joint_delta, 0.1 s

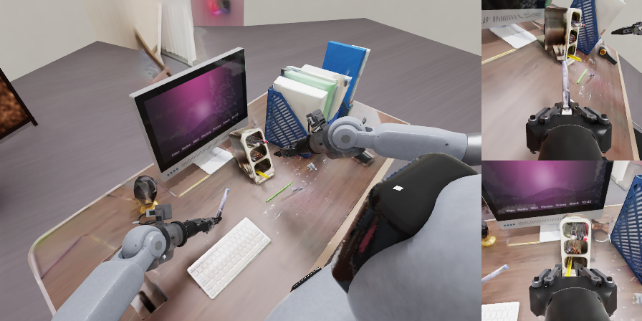R joints -105 -10 69 118 117 -31 25, 539 -313 228, 70 13 -70, 15 -99 -4, 25. L joints -5 -38 56 -101 -96 30 7, 486 -25 109, 22 -80 -56, -68 -53 50, 18. Camera 31 179 879, 59 -39 -71, -54 -84 0

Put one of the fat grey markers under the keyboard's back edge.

R490449504460547496503501 L488520518506563500550482
